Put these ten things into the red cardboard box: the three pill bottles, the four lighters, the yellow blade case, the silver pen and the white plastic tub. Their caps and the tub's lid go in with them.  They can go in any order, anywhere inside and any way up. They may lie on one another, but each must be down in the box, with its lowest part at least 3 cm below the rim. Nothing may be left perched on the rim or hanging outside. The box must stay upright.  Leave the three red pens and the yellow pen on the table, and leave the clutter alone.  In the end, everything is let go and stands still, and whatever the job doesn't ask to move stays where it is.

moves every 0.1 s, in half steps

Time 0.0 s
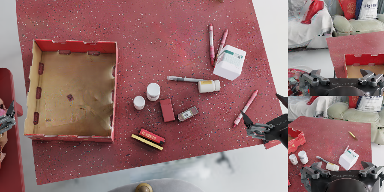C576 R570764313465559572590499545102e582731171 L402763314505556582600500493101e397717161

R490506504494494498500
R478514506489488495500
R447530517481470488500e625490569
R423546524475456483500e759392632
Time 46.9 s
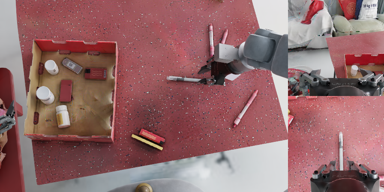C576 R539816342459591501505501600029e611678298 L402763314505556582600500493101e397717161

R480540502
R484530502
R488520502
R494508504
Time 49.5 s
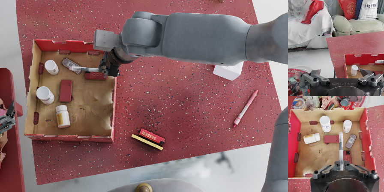C576 R461791339458591500503501600009e572681317 L402763314505556582600500493101e397717161

R374560500500498500492
R412588498e391554502
R438602503e412558492
R478598506
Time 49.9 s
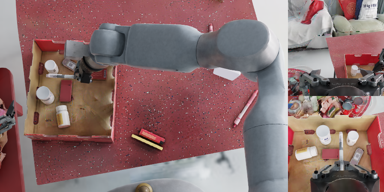C576 R444808339458591500501501600009e552692317 L402763314505556582600500493101e397717161

R490582502
R498554504
R500536500
R497514501500500500514
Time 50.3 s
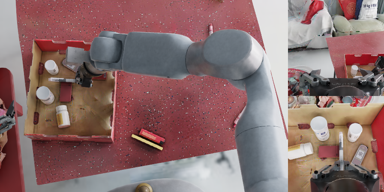C576 R443818339459591500502501600010e548699316 L402763314505556582600500493101e397717161

R498506499500500500511
R496500498500498500509
hold
hold
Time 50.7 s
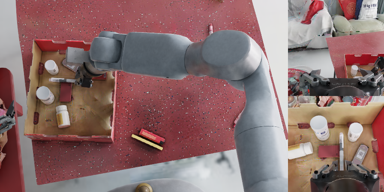C576 R443818339459591500502501600019e547699316 L402763314505556582600500493101e397717161

hold
hold
R500484500
R500468500
R514432493500494500500
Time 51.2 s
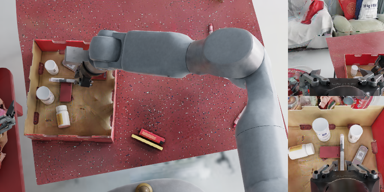C576 R444814338459591499500501600019e549695316 L402763314505556582600500493101e397717161

R527406483499486502500
R558402465501468503510
R583416446502454501510
R606444432501446498534
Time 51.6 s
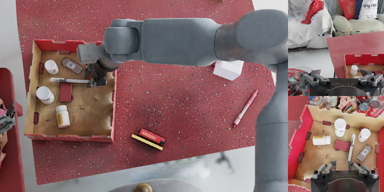C576 R457797330460591489475500597031e562680319 L402763314505556582600500493101e397717161

R611460427500440500529
R618482424498440499540
R619494426499440497532e566474486
R618512424501440498537e562494487
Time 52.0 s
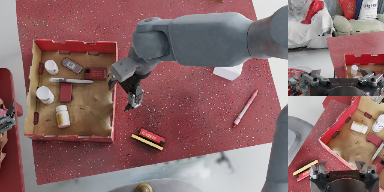C576 R481794315469591473435500576079e574670317 L402763314505556582600500493101e397717161

R611522425499442502523
R606544427498446499512
R600558437498450499500
R571568449496466498500e514542497
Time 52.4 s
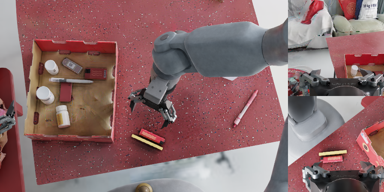C576 R502803302481591464411500545097e579672316 L402763314505556582600500493101e397717161

R549572466496480498500e508554497
R518554482497492501500
R507536494
R501516498
